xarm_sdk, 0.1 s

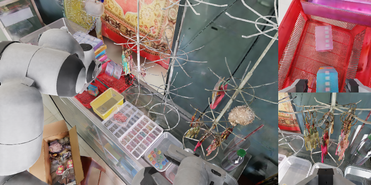R 474 5 195, 71 15 -69, 22 -98 1, 0. L 475 676 79, -4 13 -99, 96 28 0, 51. Camera 147 -3 888, 46 42 -78, 68 -74 0
right.set_servo_cartesian([473.8, 5.1, 194.7, 179.1, -46.5, 13.4])
right.set_gripper_position(0)
left.set_servo_cartesian([474.6, 676.3, 78.7, -179.8, -8.0, 106.4])
left.set_gripper_position(558)

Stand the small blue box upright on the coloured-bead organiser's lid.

right.set_servo_cartesian([477.2, 12.0, 189.1, 179.8, -46.8, 12.3])
left.set_servo_cartesian([474.5, 676.5, 78.7, -179.8, -8.0, 106.4])
left.set_gripper_position(556)
